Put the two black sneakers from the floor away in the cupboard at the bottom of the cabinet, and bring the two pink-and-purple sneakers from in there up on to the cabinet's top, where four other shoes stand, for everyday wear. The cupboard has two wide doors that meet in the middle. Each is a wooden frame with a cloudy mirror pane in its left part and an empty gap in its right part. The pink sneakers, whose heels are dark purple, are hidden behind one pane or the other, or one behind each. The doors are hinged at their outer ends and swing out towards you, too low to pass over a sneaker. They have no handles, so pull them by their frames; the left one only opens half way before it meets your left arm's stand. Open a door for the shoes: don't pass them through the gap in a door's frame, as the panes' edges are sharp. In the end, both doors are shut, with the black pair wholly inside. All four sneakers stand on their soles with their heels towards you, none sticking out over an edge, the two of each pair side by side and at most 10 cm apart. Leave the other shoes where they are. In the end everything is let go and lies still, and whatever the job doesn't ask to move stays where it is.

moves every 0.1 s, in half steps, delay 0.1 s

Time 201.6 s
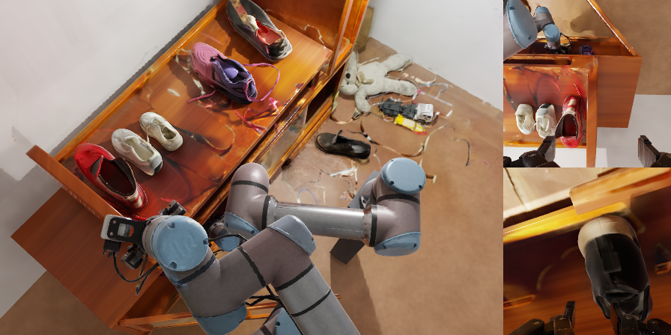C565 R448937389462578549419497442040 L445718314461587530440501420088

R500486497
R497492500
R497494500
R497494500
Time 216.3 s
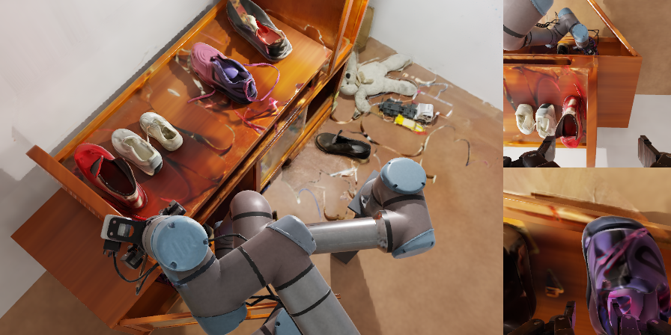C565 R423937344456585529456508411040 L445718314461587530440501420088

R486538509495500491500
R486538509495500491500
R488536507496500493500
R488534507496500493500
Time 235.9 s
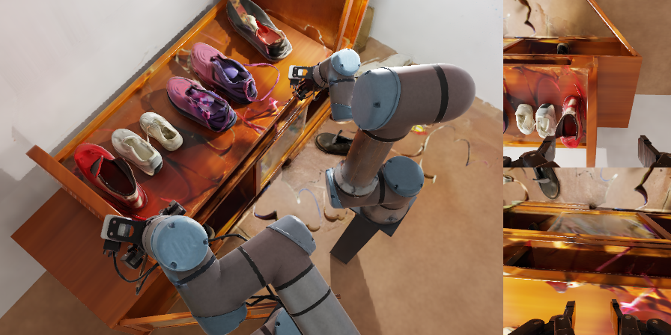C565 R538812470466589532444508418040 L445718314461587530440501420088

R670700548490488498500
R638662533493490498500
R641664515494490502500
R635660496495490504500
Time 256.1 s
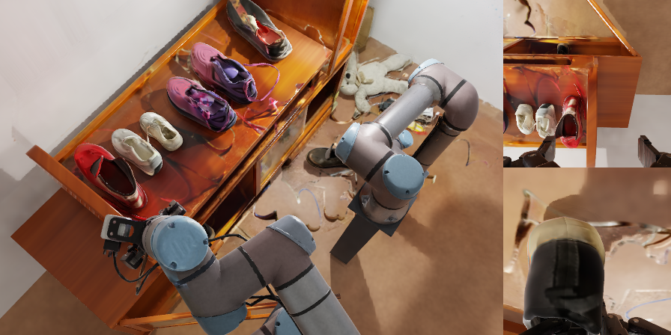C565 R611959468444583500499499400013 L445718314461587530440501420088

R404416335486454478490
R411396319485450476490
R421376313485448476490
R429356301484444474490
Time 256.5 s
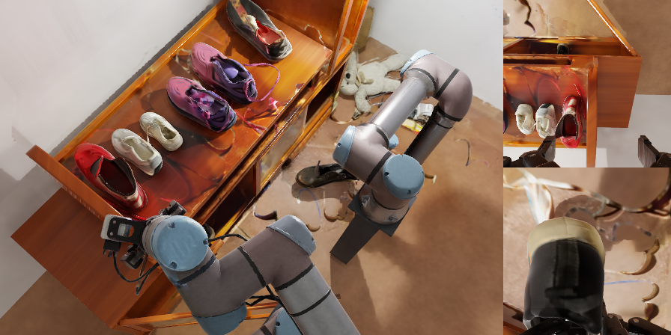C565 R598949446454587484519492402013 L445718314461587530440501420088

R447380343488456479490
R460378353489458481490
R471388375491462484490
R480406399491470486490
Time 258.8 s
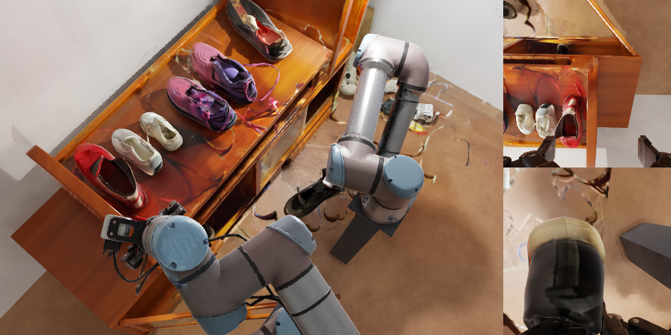C565 R575921416484594470545480413013 L445718314461587530440501420088

R336462457521502490490
R329456437520500496490
R327452415520500502490
R330450394518500506490
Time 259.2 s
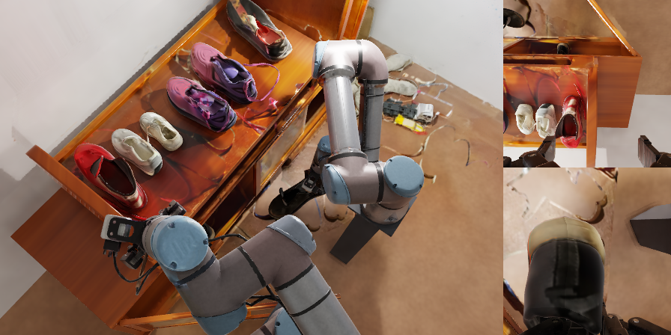C565 R556917412489597478544485412013 L445718314461587530440501420088

R338448375513500510490
R352446361510500512490
R368448352506500513490
R387448350503500513490
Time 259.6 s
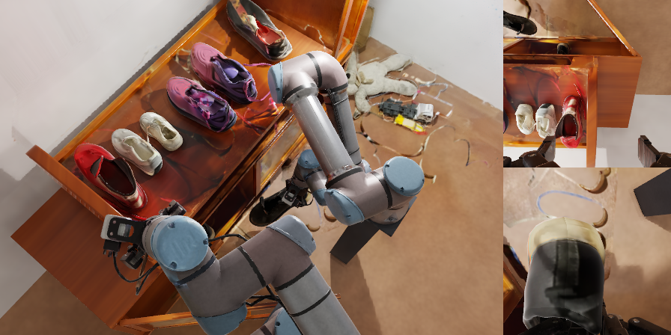C565 R536911399486598484545492411013 L445718314461587530440501420088

R408452356500500513490
R426458369499500511490
R446466389498500510490
R462474417498500510490
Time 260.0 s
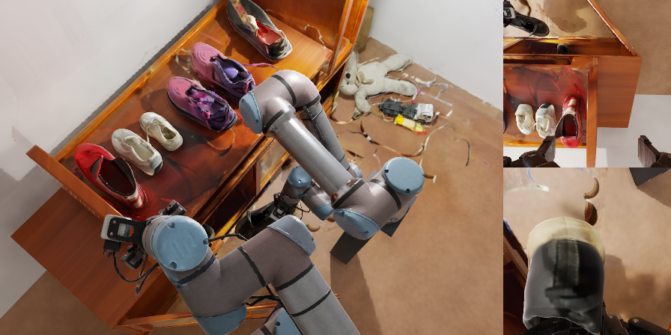C565 R525905382481597485545495411013 L445718314461587530440501420088

R476484447498500507490
R487490469
R493494485
R496498493
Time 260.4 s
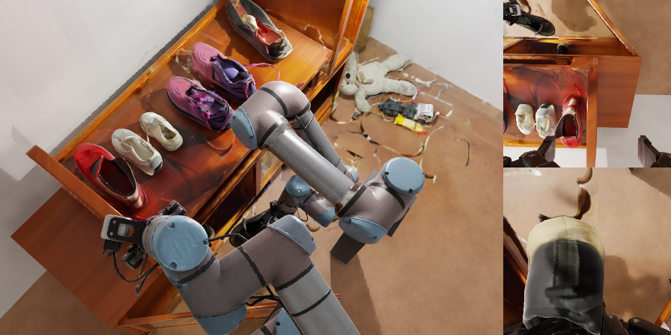C565 R521903374478596485545496411013 L445718314461587530440501420088

R499500496
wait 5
R497504503
R489514512503506500490
R475532526507512499490
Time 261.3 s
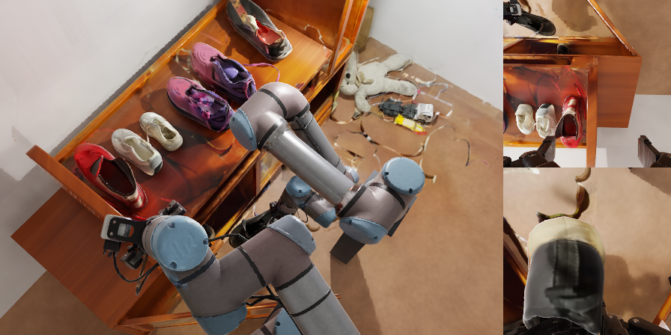C565 R521902373478596484545496411013 L445718314461587530440501420088

R458552540511520501490
R440572556514530501490
R420588570517538504490
R402600582518548509490
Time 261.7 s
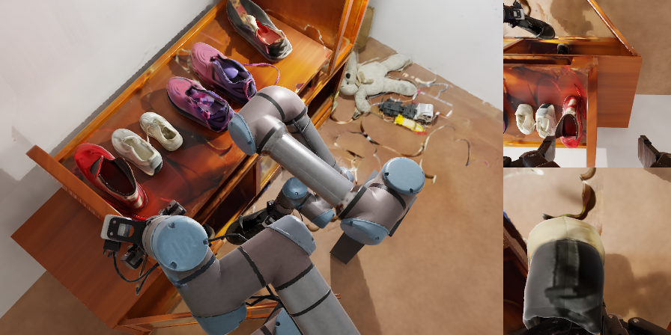C565 R516908377476597490538500408013 L445718314461587530440501420088

R384608589520554515490
R370610594521562519490
R354606594521566525490
R344600591519570531490
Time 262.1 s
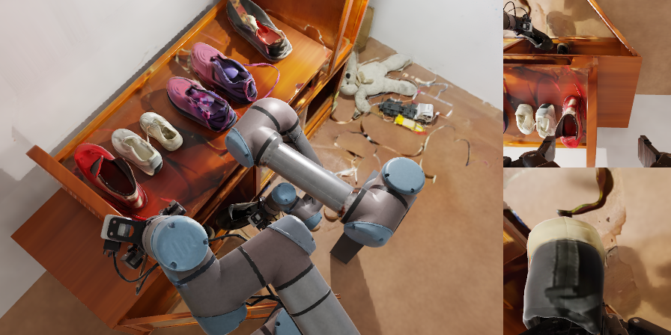C565 R503921388471596503517509402013 L445718314461587530440501420088

R336590585517570536490
R332578576513570541490
R332566568509570545490
R338552555506566547490
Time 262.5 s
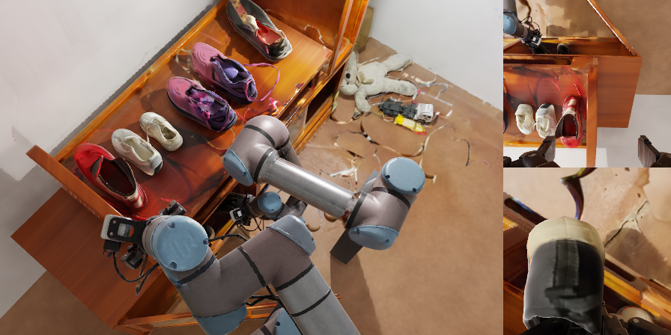C565 R484932398462590520486516402013 L445718314461587530440501420088

R347540545501562548490
R359528535499556548490
R373518526497550547490
R392510518496542542490
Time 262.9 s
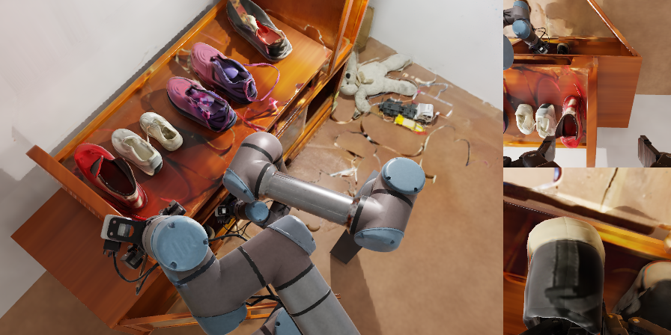C565 R465938404452581533458512410013 L445718314461587530440501420088

R412506511497534534490
R438502507498526525490
R460500505499516517490
R477500504498510510490
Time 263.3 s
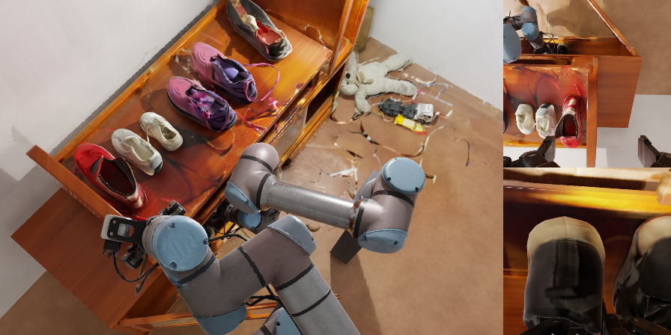C565 R454939406446574540444504417013 L445718314461587530440501420088

R488500502498504504490
R494500502
hold
hold
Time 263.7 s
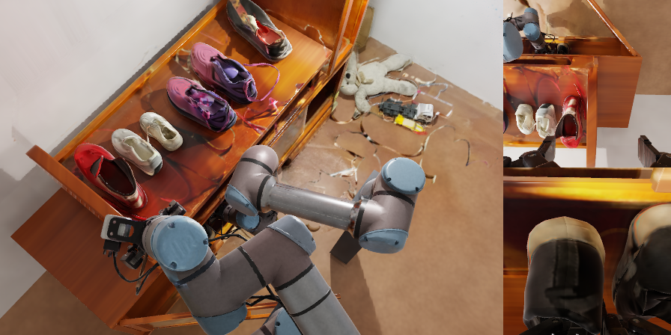C565 R452939406445573541442501419013 L445718314461587530440501420088

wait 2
R497510503497500497490
R494522505495500491490
R491532508493500488490
R489540509490500485490
R486542509489500483490
R485542510489502483490
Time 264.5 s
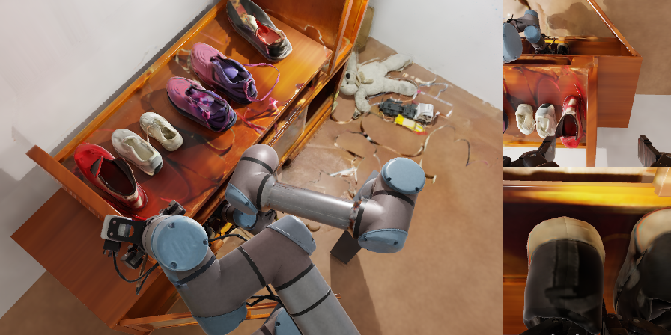C565 R452943407448576539442502419013 L445718314461587530440501420088

R488532507490502488490
R491520505494500492528
R494510502496500495528
R496504501499500498528
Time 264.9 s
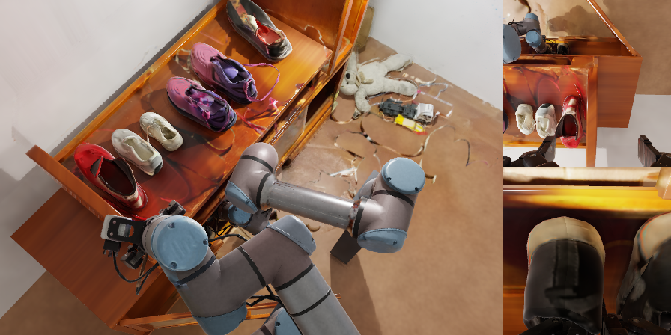C565 R451948408453581535441501419013 L445718314461587530440501420088

R496500501500500500528
R496498501500500500519
R498498501
hold
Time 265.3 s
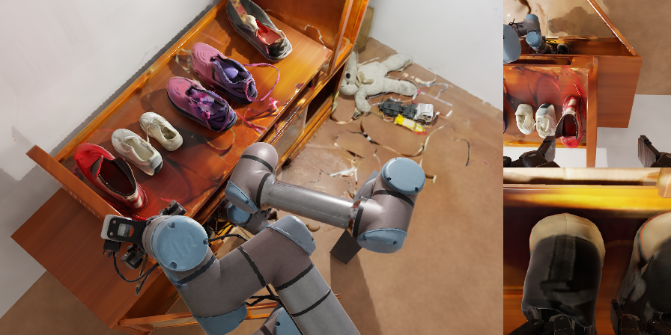C565 R450948408453581535441501419041 L445718314461587530440501420088

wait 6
R505490496503500503500
R509480492505500506500
R514470488508500509500
R517462486510500512500
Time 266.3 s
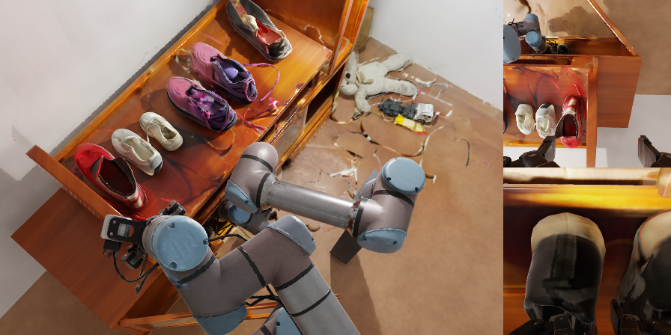C565 R451947408453580536441501419041 L445718314461587530440501420088

R518460485510500515500
R515464487509500514500
R517464486509500514500
R518464485509500514500
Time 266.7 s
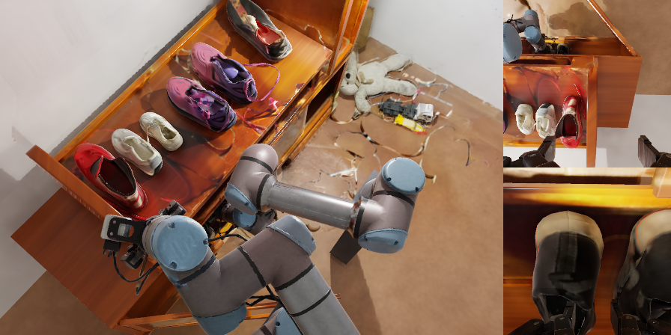C565 R452942406448576539441501419041 L445718314461587530440501420088

R521464485510500512500
R523462484510500512500
R524462482510500512500
R521466485509500511500
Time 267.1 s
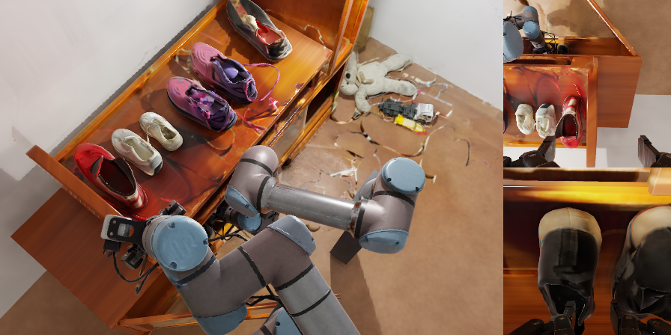C565 R454937405444571542441501419041 L445718314461587530440501420088

R517476489506500508500
R512486493504500505500
R509496495
R506500495
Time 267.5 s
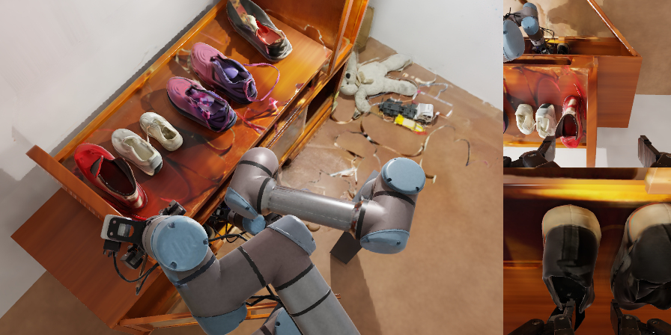C565 R456933404441568544441501419041 L445718314461587530440501420088

R505504496
R503504497
hold
hold
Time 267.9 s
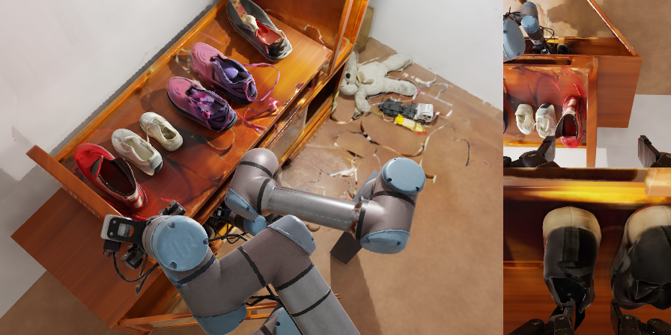C565 R457933403441567544441502419041 L445718314461587530440501420088

hold
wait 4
R498486478497500500500
R499454425489502496500
R512408349479502491500
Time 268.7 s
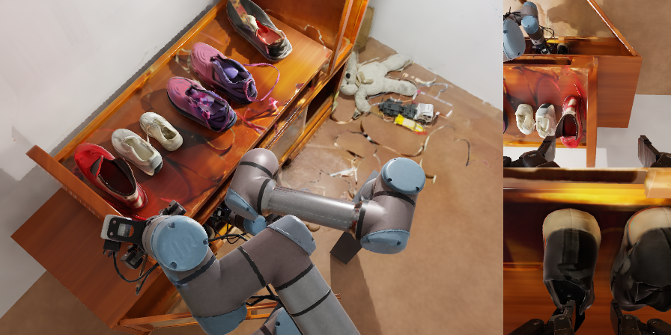C565 R457934402441568544441501419041 L445718314461587530440501420088

R539360282472506485500
R541378309476504487500
R574356289476506484500
R596356300479508484500
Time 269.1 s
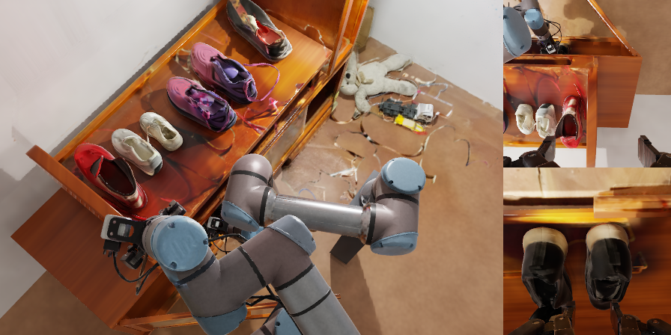C565 R459921382445575538440496420041 L445718314461587530440501420088

R583386347484506487500
R577404378489506491500
R553436424495504494500
R534460456
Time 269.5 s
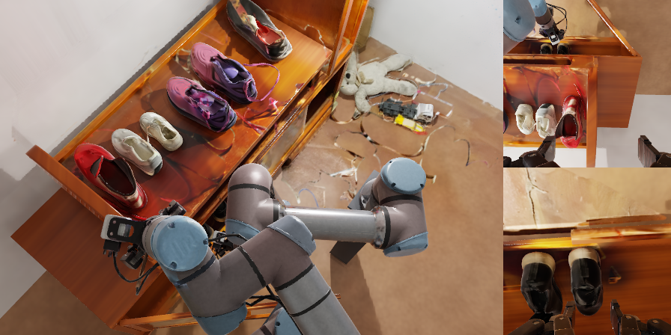C565 R469907362451580533437494422041 L445718314461587530440501420088

R519478476
R508488488
R503492495
R500494497
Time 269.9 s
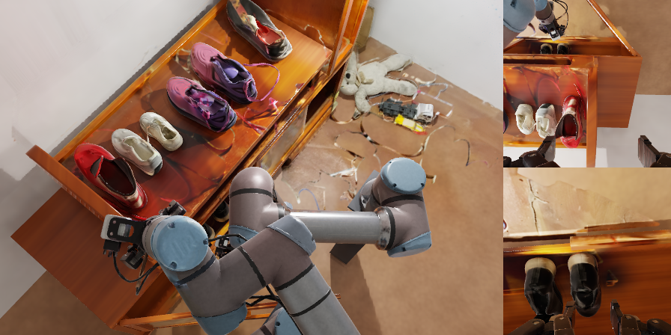C565 R472904358452581533437494423041 L445718314461587530440501420088

R500496500
hold
hold
hold
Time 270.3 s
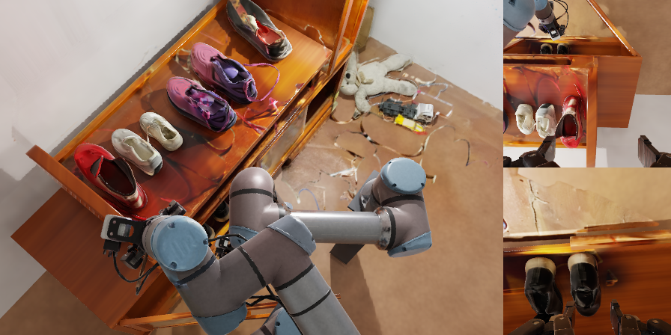C565 R472903357452581533437494423041 L445718314461587530440501420088

hold
R493500495
R477496482496498501500
R455488462492498499500
R426478434484498500500
R399464405479498500500
R376446377476496499500
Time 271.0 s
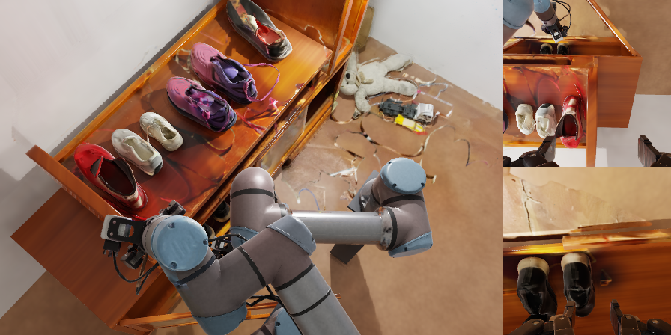C565 R468902354452582531437492423041 L445718314461587530440501420088

R360424349472496498500
R352400324469496497500
R353376303465496496500
R389398343473498496500
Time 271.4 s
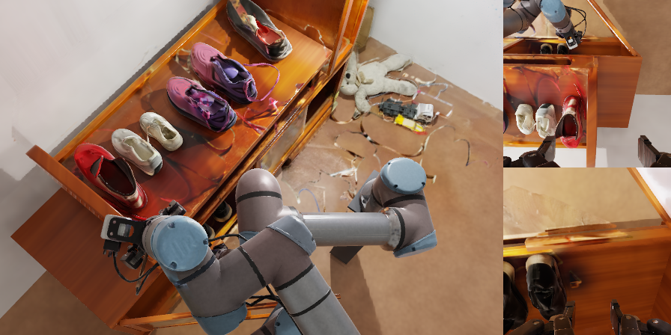C565 R451894337452585520438484423041 L445718314461587530440501420088

R397380333472498495500
R409362323472498492500
R415336305469498492500
R437364344475500492500
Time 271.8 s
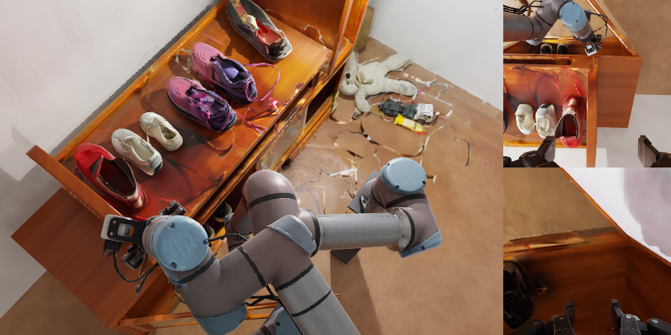C565 R438880316454588509439476425041 L445718314461587530440501420088

R449352339477500491500
R463348343477500491500
R473340343478500490500
R483342349478500490500
